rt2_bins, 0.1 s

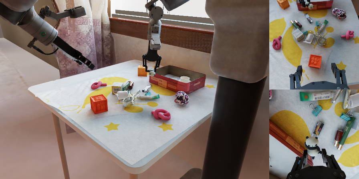R 415 -28 98, -2 11 -99, 62 78 8, 36. L 383 327 199, 1 -71 -71, -100 -2 1, 72. Camera -225 623 384, 70 -60 -40, -65 -76 0

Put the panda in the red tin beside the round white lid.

0 131 119 128 126 126 141 165 128 128 128 128 128 128 0
